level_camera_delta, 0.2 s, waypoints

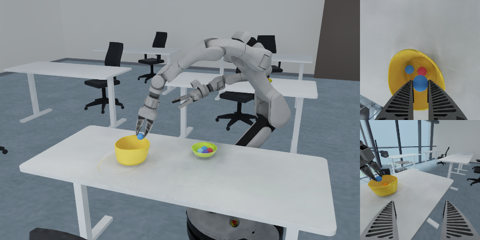R -24 642 2064, -88 37 -31, -33 1 95, 119. L -222 707 1694, -33 94 1, 93 33 -15, 36. Camera 859, 0 34 94, 100 0 0

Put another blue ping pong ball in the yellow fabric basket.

L472539495499496511497
